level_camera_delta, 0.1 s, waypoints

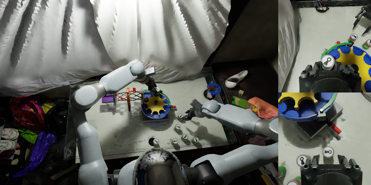R 322 1139 404, -27 94 21, 64 1 77, 53. L 121 1022 556, 49 87 3, 7 0 -100, 40. Camera 1230, 0 89 46, 100 0 0

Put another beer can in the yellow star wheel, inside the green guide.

R500500500500500500501 L499508499500500500460
